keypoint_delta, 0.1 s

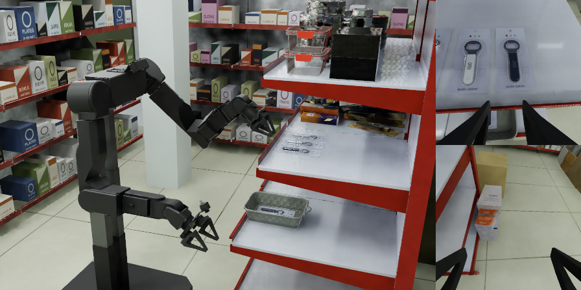R -26 840 1335, 75 54 -38, -36 -15 -92, 99. L 211 568 1700, 70 64 -32, -38 -4 -92, 39. Base. Camera 625, 0 34 94, 100 0 0

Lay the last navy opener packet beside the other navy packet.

L451525536512475485520473491 B500500500
